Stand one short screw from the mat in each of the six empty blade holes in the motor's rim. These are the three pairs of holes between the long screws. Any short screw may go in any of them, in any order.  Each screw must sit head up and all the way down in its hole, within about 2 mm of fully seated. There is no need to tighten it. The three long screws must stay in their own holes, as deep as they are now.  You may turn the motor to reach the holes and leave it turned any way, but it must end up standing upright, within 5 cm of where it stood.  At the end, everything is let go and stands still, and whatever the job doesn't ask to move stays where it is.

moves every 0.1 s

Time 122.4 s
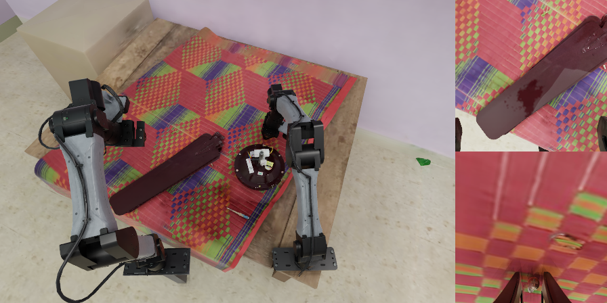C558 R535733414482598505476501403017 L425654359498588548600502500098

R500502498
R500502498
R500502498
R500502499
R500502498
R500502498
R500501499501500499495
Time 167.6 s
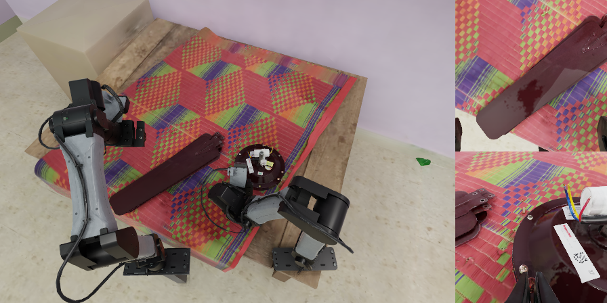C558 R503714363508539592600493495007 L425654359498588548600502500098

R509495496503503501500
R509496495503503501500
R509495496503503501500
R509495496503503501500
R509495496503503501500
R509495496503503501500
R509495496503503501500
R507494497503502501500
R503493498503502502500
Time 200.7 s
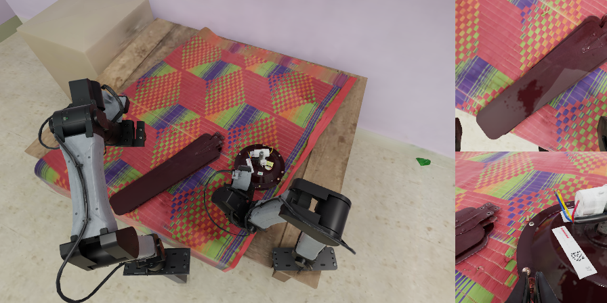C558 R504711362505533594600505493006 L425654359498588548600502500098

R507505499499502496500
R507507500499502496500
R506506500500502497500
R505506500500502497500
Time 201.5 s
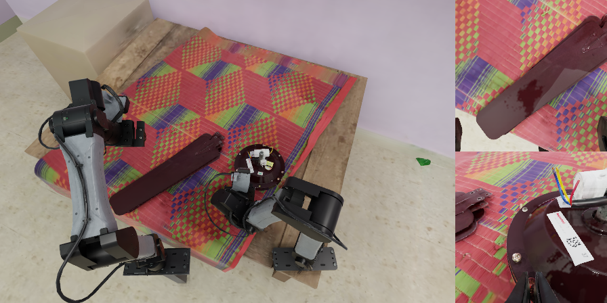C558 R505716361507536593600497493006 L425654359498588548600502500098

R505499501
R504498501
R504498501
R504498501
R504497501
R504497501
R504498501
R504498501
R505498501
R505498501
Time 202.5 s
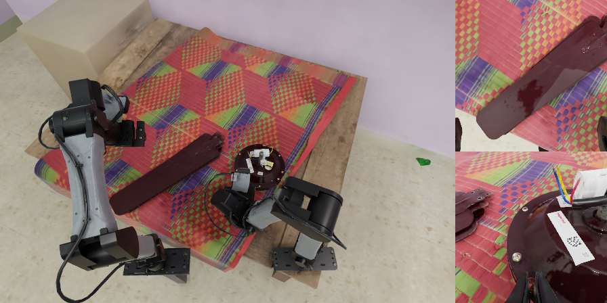C558 R505716361507536593600497493006 L425654359498588548600502500098

R505498501
R504498501
R504498501
R504498501
R504498501
R504498501
R504498501
R504498501
R504498501
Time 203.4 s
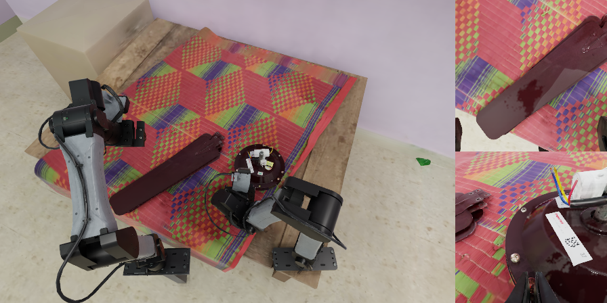C558 R505716361508535593600497493006 L425654359498588548600502500098

R503499501
R502499500
R502499500
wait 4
R501500501
R501501501
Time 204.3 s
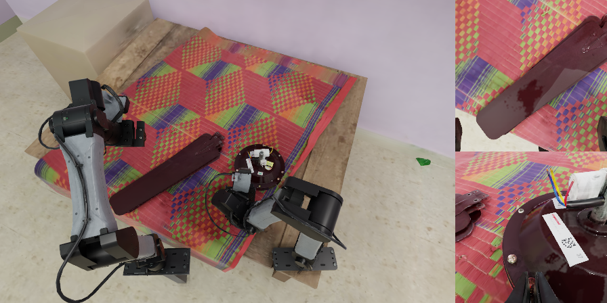C558 R506716362508534594600497492006 L425654359498588548600502500098

R501502501
R501504500
R501504500
R501504500
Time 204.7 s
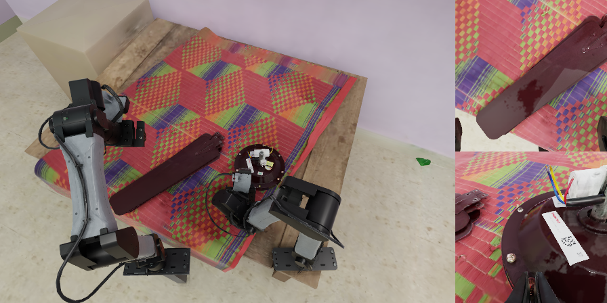C558 R506717362508534594600498492006 L425654359498588548600502500098

R500504500
R500504501
R500504500
R501503500
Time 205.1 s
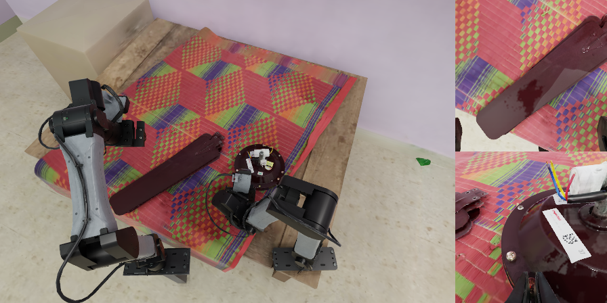C558 R506718362508534594600498492006 L425654359498588548600502500098

R501502500
R501502500
hold
hold
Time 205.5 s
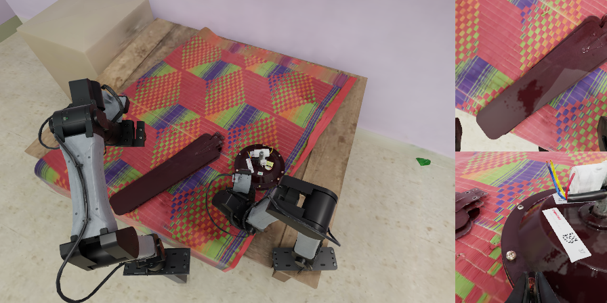C558 R506718362508534594600498492006 L425654359498588548600502500098

hold
R500501500500500499514
R500501500500500499510
R500501500500500500505
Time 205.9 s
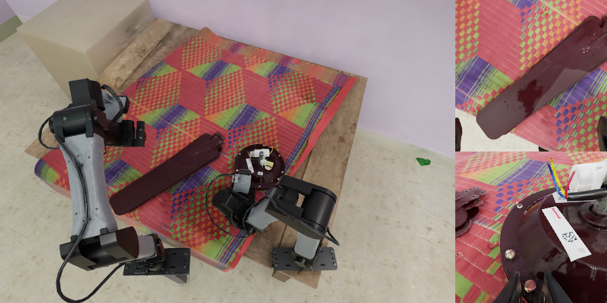C558 R506718362509534594600497492017 L425654359498588548600502500098

hold
hold
hold
hold
R499485502502500504500 L508505505499506499460
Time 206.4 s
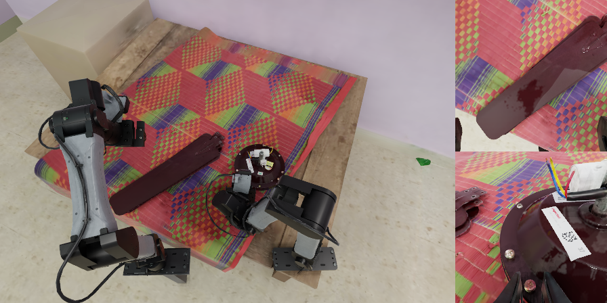C558 R506718362509534594600497492017 L425654359498588548600502500088

R498470504504500508500 L515510510497512498460
R498469504505500508500 L515510510497512498460
R502464505502499506500 L521514514497517498463
R507464506498498501500 L526515516497520497475
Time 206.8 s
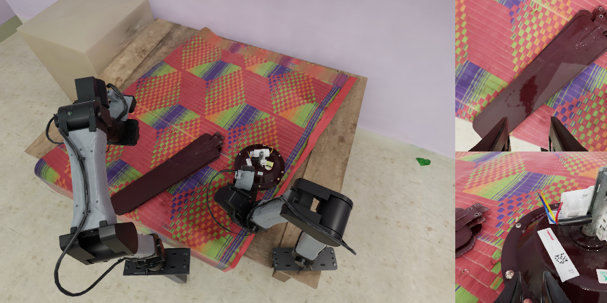C558 R509711363509533594600500490017 L428656362504589546599501490027

R504465506498498503500 L524514514497519497493
R501462508496496504500 L527519516496521496500
R503461509493495502500 L531519518497524496500
R509455510491494504500 L536522519497527496500
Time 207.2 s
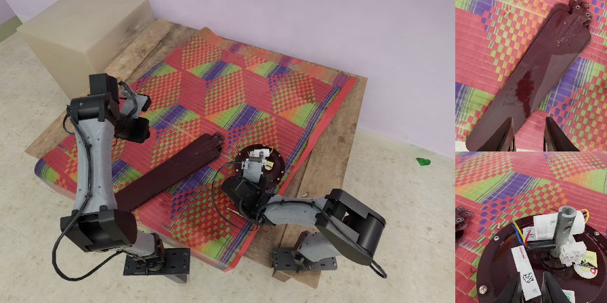C558 R516703364513540591599494489017 L435662367515590540595497470023

R510452510490493506500 L538524519496528495500
R501464508493493507500 L528517513498521496500
R501466507493492508500 L527515512499520496500
R508467505490492506500 L529514513500521496500
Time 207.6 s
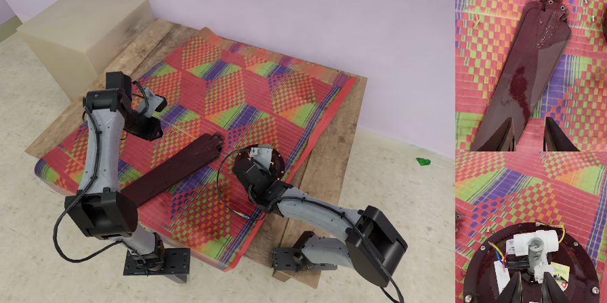C558 R523695366512551585599492490017 L442668372525591533587493451023

R508465505491493506500 L528514512499520496500
R507459505492493508500 L528516513499520496500
R511461502490492507500 L528513514500521495500
R513461501491493507500 L528511514501520495500
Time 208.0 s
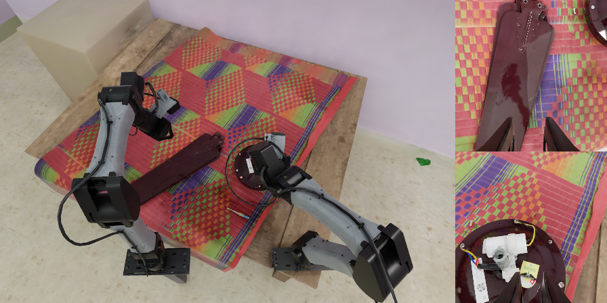C558 R532688366512563576599492491017 L449674376533591523577489437023

R513458501492492507500 L529511515501521495500
R515459499491491506500 L530512514502521495500
R515460498492491506500 L530512514502520494500
R515459498493490507500 L531514513502521494500
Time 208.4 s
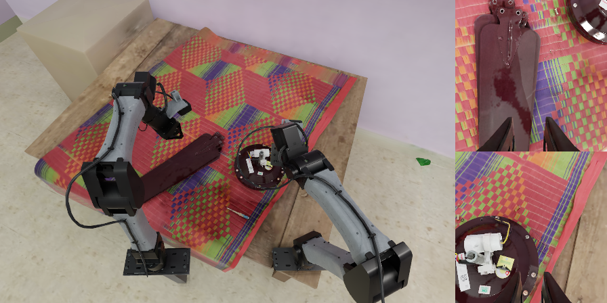C558 R542679365511573567599492492017 L456680379539591515563485424023

R516461497492490506500 L532514514502522494500
R514465497492490506500 L531513513502521494500
R514466497493490506500 L532515513502521493500
R516465496493490506500 L533517512502522493500
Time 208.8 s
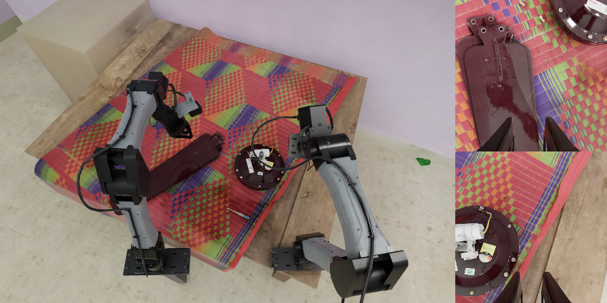C558 R553671363509583556600494493017 L464686384545589507547483413023

R513467497495490505500 L530515510502520493500
R513466498496490506500 L532517510502521493500
R516467496495490506500 L534518511503522492500
R512470498498491505500 L531515508502520493500
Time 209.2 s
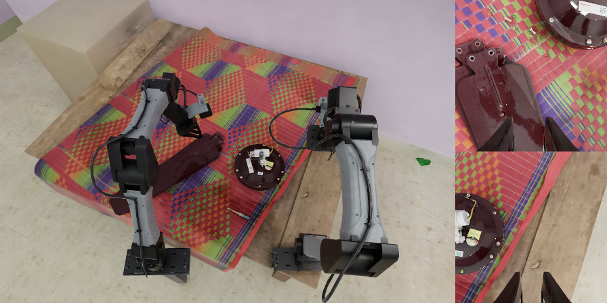C558 R563664361506589546600496495017 L471693388549587499529483406023

R507474500500490505500 L533519506502521493500
R504477498501491505500 L535521507503522492500
R501480499502492504500 L530518506502519492500
R496484501504493504500 L531522503502520492500
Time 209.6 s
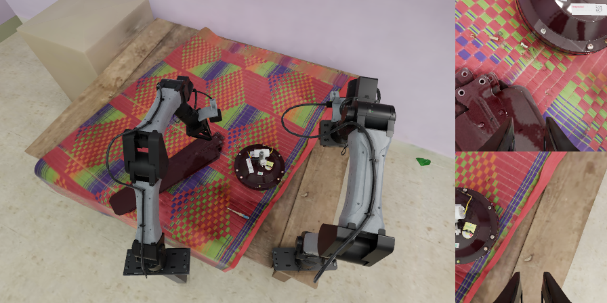C558 R567660360503591542600498499017 L479700391552585490510483402023

R492487501504494504500 L533524503503521491500
R491488501504496503500 L531520502503518491500
R491489501503496503500 L532524499504519491500
R491489500504497503500 L533526500505519490500
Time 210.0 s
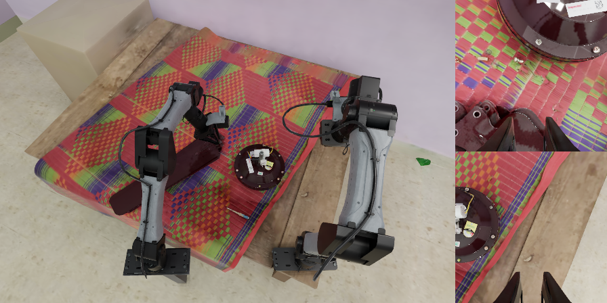C558 R567659360502591542600498501017 L487708392554583483491485401023

R491489500504497503500 L530523500505518490500
R491489500504497503500 L529525498504517490500
R491489500504497503500 L526522498505515490500
R491489500504497503500 L524519498505513490500
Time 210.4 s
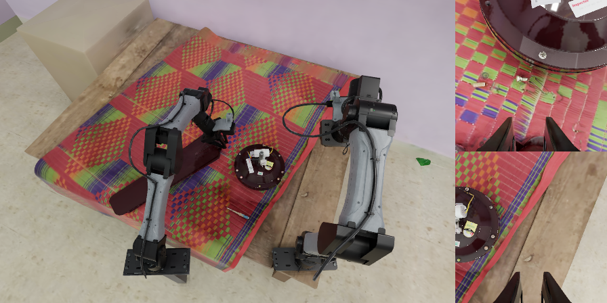C558 R567659360502591542600498501017 L493716392556580479476492403023

R491489500504497503500 L522517496504511491500
R491489500504497503500 L519516494501510492500
R492490500503497503500 L516517491499508494500
R494492499502498502500 L514518492498507495500
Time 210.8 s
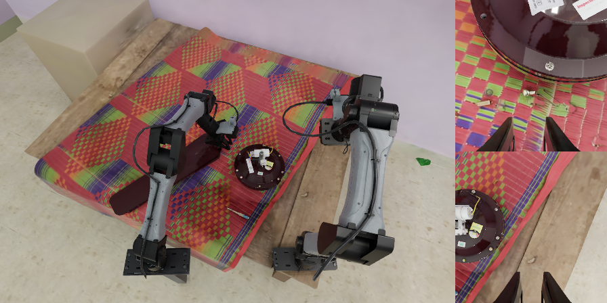C558 R566658361499590544600500502017 L497719393558579478468497405023

R496495499 L513514492499506495500
R498497500 L513514492499506495500
R498498500 L512514492499506495500
R498498500 L512516490497506495500
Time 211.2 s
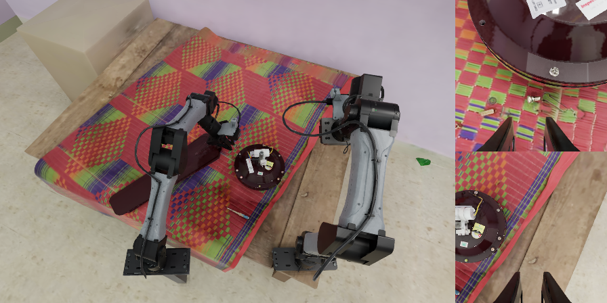C558 R566657361498589545600500503017 L499721393559578478464502407023

R498499499 L510516490496504496500
R499499499 L509513491496503496500
L508510491497503497500
R498499499 L508509491497502497500
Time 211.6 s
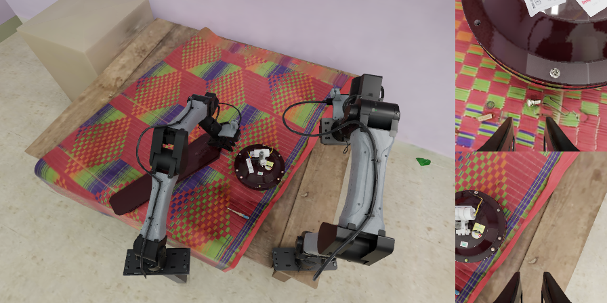C558 R566657361498589545600500503017 L500722393560577478462502407023

R498499500 L507509491496502497500
R498499499 L507507491496502497500
R499499499 L507506492497502497500
L507506493497502497500
R499499499 L507506492496502498500
R498499500 L507506492496502498500
R498499500 L507506493497502497500
L507506493497502497500
L507506493497502498500
L507506493497502498500
L507506493497502498500
L507506493497502498500
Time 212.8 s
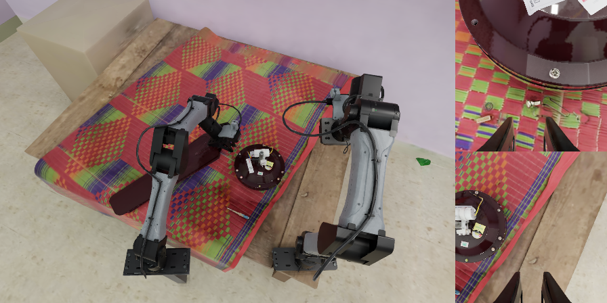C558 R565657361498589545600501503017 L500723393560577477462502408023

L507506493497502498500
L506506494497501498500
L503504496497501498500
L501502498
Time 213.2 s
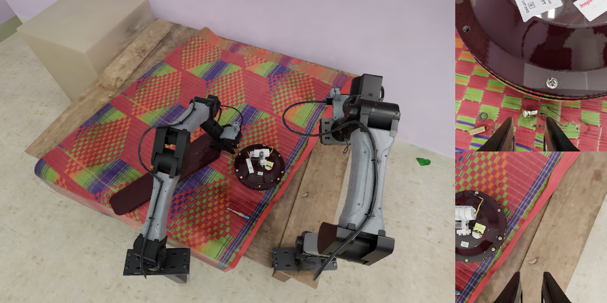C558 R565657361498589545600501503017 L501724391560576475460501408023

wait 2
L500497501
L500498501
L500498502
L500498502
L500500503
L501502503
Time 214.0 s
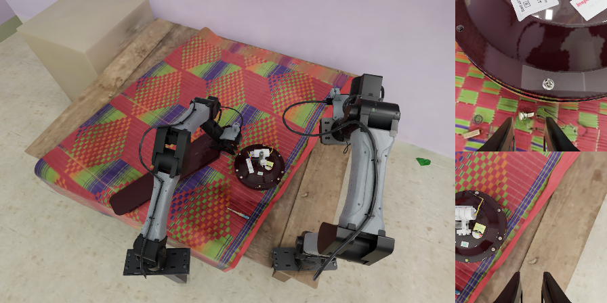C558 R565657361498589545600501503017 L502725390561575473460500408023

L501504504
L502504505
L502504506
L502503506
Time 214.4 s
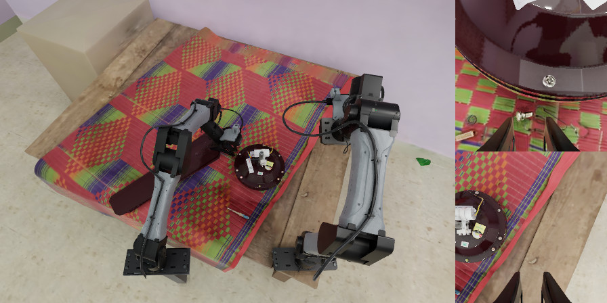C558 R565657361498589545600501503017 L501727390560575472460498408023

L502502505
L503502505
L503503503
L503504501
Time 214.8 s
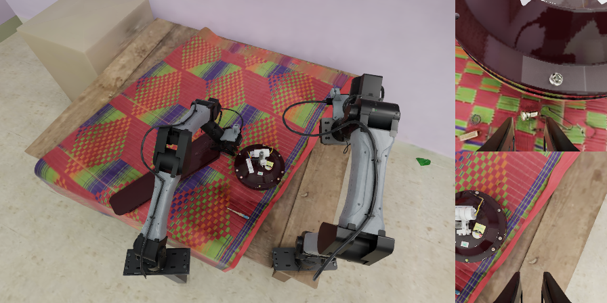C558 R565657361498589545600501503017 L502728391561575474460500408023

L504505500
L504507498
L504508497
L504510496
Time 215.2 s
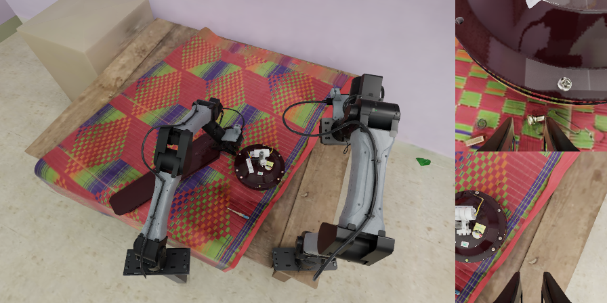C558 R565657361498589545600501503017 L503729392561575475459502409023

L503509495
L502508495498498501500
L502507495498498501500
L502505495498498501500
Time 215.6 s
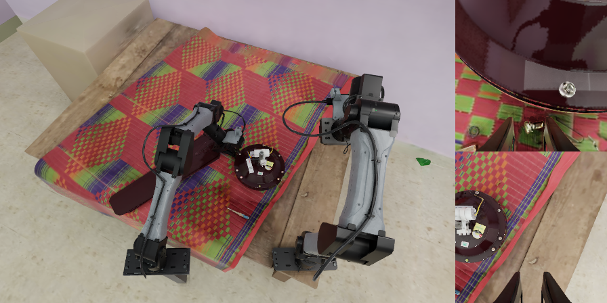C558 R565657361498589545600501503017 L504731391561575474459502409023

L501501497
L500500498
hold
hold
hold
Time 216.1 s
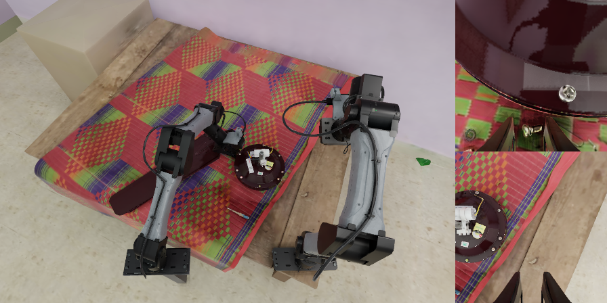C558 R565657361498589545600501503017 L504732391561575474460501409023

hold
L500498499
L499498499
L499498500
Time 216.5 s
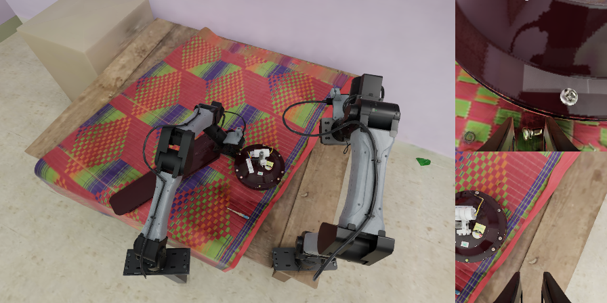C558 R565657361498589545600501503017 L505732390562574474461500408023

L499498500
L498498500
L499499501501500501495
L499500501501500501495
L499500501501500501490
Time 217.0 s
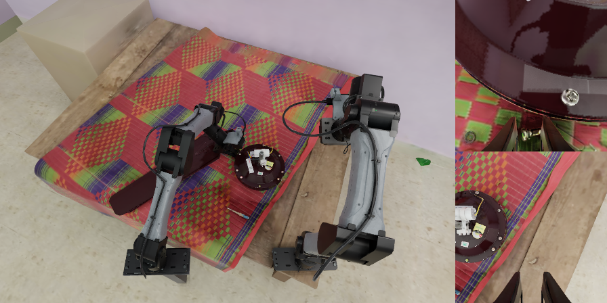C558 R565657361498589545600501503017 L505732390562574474461501408017

L499500500500500501491
L499500500500500502493
L499500501501500501493
L499500501501500501495
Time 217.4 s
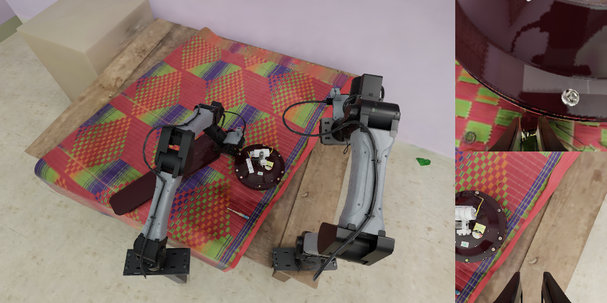C558 R565657361498589545600501503017 L505732390562574474461500408013

L499500501501500501495
L494487511504496501505
L490475522506492501500
L481465532507485501500
